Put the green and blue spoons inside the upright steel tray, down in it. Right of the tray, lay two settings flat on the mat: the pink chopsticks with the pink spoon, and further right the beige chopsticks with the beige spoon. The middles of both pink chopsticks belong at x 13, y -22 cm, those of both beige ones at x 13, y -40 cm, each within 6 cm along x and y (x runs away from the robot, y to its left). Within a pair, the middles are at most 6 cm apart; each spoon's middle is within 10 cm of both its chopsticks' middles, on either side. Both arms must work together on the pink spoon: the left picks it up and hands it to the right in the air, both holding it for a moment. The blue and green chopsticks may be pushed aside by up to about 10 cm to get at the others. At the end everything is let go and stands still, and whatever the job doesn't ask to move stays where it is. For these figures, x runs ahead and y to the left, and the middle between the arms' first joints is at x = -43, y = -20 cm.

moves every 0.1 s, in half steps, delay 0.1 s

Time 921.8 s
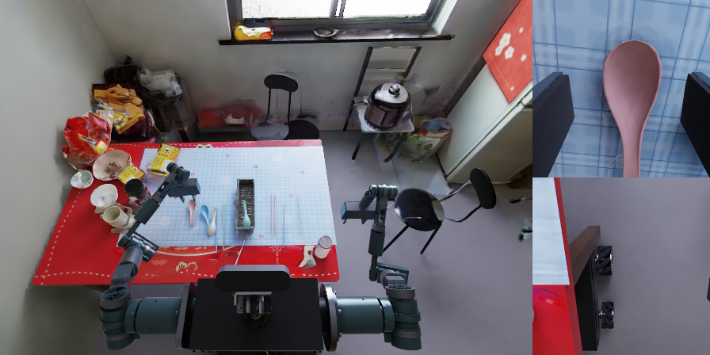C557 R593802381498600501600502499070e603786319 L392816420500600500599500511050e360757343

R498500500500500500462
R498500500500500500477
R500500500500500500491
R500500500
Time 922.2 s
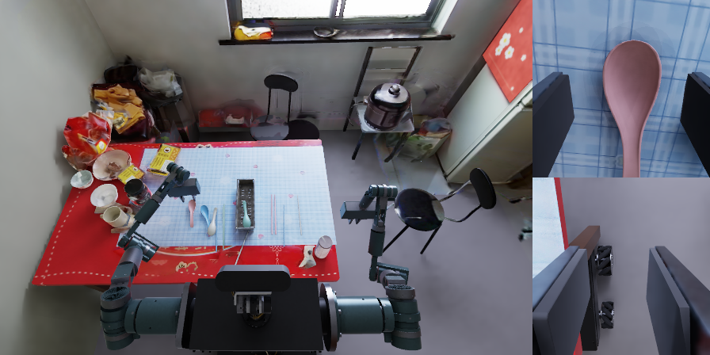C557 R593802381498600501600502499025e603786318 L392816420500600500599500511050e360757343

hold
hold
R484508500e490502499
R439530499494502501500e461508496
R378552494490502503500e425512493
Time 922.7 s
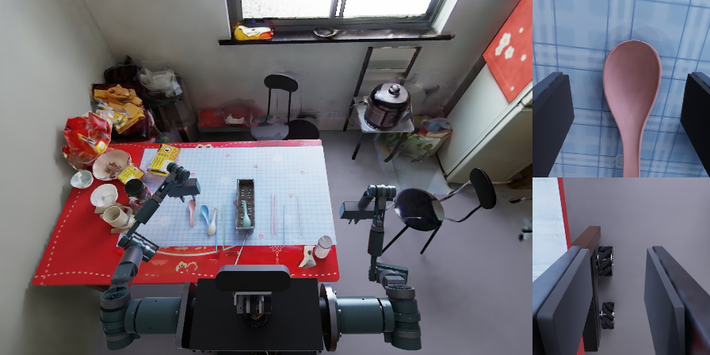C557 R590803381498600500600502499023e600787318 L392816420500600500599500511050e360757343

R325560486490502503500e396512486
R292554476492500501500e379506482
R277540466498496498500e373498479
R280520459504496498500e378490474
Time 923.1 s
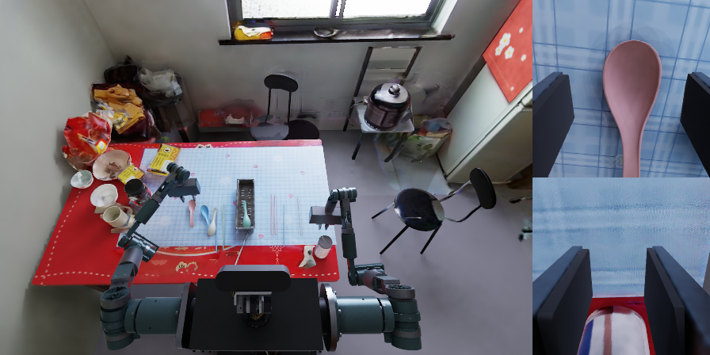C557 R554815378498600495600501496023e580788315 L392816420500600500599500511050e360757343

R302502459508496499500e391484476
R345490464508494499500e415482480
R406488475506496499500e448486488
R463492490e481494496
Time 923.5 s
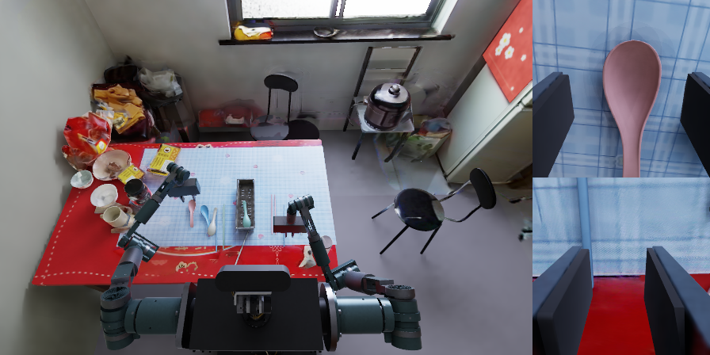C557 R517815371500600500600500499023e560786311 L392816420500600500599500511050e360757343

R494498499
hold
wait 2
R498524502e514506500
R495570505500502500500e543514503
